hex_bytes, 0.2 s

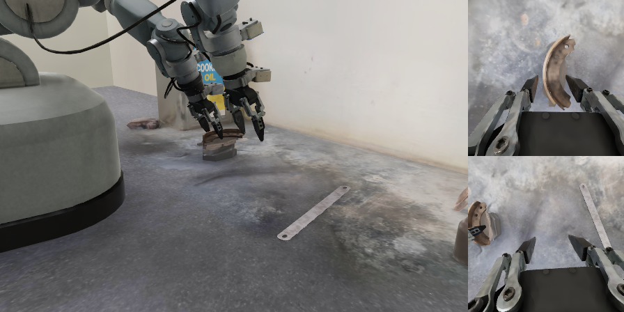R 41 249 866, 27 94 19, 56 0 -83, 69. L -57 311 1084, 33 90 28, 65 0 -76, 55. Camera 382, 0 33 94, 100 1 0

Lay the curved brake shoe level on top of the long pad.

8008008008008008004F98707F66F28087FD80273A
